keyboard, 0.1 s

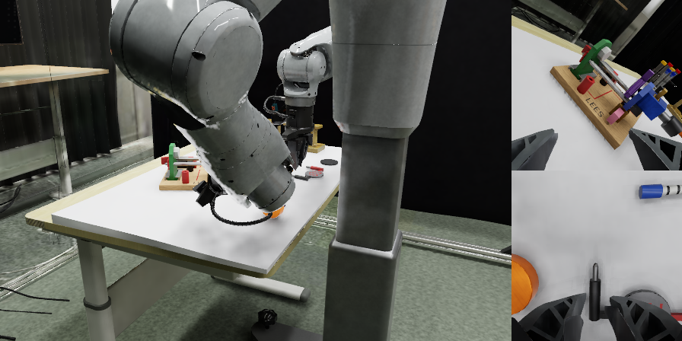R 115 349 1072, 0 100 1, 57 0 82, 20. L -94 303 854, -39 29 87, 64 -59 49, 54. Camera 389, 0 32 95, 100 0 0

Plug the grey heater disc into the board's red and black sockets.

R> f2 x1
